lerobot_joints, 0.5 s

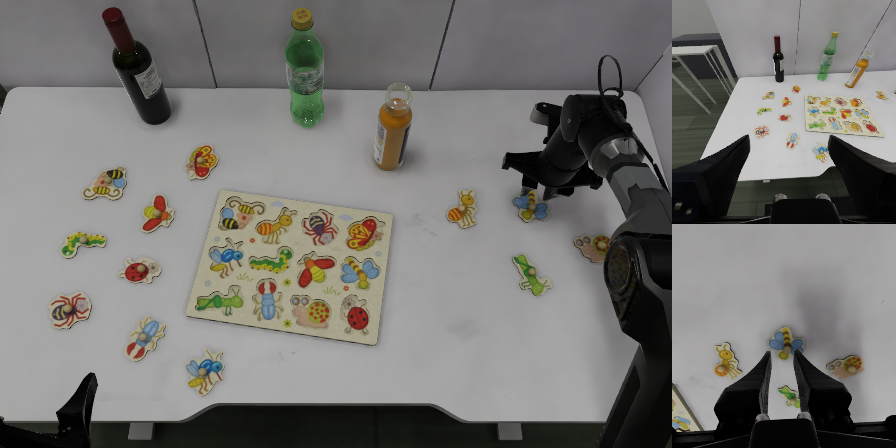R joints -2 128 -99 -3 62 13, 460 -331 54, 9 -1 -100, -25 -97 -1, 28. L joints -7 0 -28 4 63 -2, 109 307 238, 84 -2 -54, -3 -100 -2, 99. Camera 9 -3 847, 44 0 -90, 1 -100 1
{"right_j1.pos": -2.0, "right_j2.pos": 128.3, "right_j3.pos": -99.1, "right_j4.pos": -3.0, "right_j5.pos": 61.7, "right_j6.pos": 12.9, "right_grip.pos": 28, "left_j1.pos": -7.0, "left_j2.pos": -0.1, "left_j3.pos": -27.6, "left_j4.pos": 3.6, "left_j5.pos": 63.3, "left_j6.pos": -1.8, "left_grip.pos": 100}

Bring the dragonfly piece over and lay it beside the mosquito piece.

{"right_j1.pos": -2.5, "right_j2.pos": 129.6, "right_j3.pos": -96.8, "right_j4.pos": -3.7, "right_j5.pos": 59.3, "right_j6.pos": 13.1, "right_grip.pos": 28, "left_j1.pos": -7.0, "left_j2.pos": -0.1, "left_j3.pos": -27.6, "left_j4.pos": 3.6, "left_j5.pos": 63.3, "left_j6.pos": -1.8, "left_grip.pos": 100}
